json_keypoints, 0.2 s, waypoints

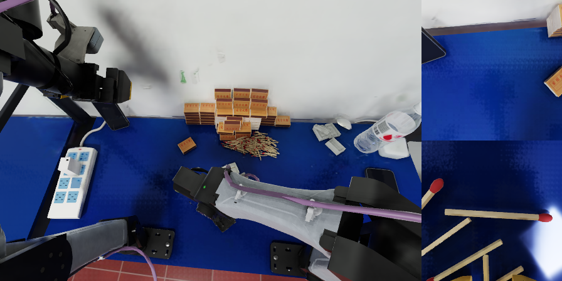R 97 6 13, -2 -3 -100, -74 -67 4, 14. L 277 270 303, 47 -2 -88, -3 -100 0, 93. Camera 19 -5 628, 44 9 -89, 11 -99 -5
{"right": {"points": [100.0, 9.7, 133.0, 109.9, 17.2, 12.4, 84.5, -5.7, 13.8]}, "left": {"points": [221.3, 271.7, 408.9, 276.0, 213.4, 303.1, 278.9, 326.2, 302.6]}}

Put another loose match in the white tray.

{"right": {"points": [100.5, 9.5, 130.7, 109.1, 14.7, 10.1, 85.8, -6.5, 11.7]}, "left": {"points": [221.2, 271.7, 408.9, 275.9, 213.2, 303.2, 278.8, 326.2, 302.6]}}
